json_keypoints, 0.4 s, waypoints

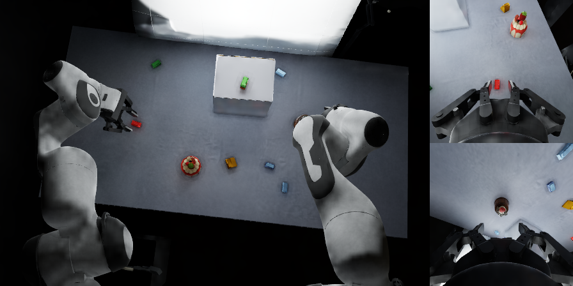R 738 -203 136, 35 24 -91, -57 82 0, 85. L 679 378 67, -11 -44 -89, -98 19 3, 42. Camera 366 62 1308, 21 3 -98, 11 -99 0
{"right": {"points": [696.3, -231.7, 244.4, 768.1, -246.1, 135.8, 708.2, -160.1, 135.5]}, "left": {"points": [692.8, 431.3, 173.6, 648.9, 383.9, 67.7, 710.0, 372.2, 65.9]}}

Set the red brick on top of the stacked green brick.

{"right": {"points": [696.4, -231.6, 244.2, 768.1, -245.9, 135.6, 708.3, -160.1, 135.2]}, "left": {"points": [698.6, 425.6, 132.6, 657.0, 382.5, 24.2, 717.1, 368.8, 24.1]}}
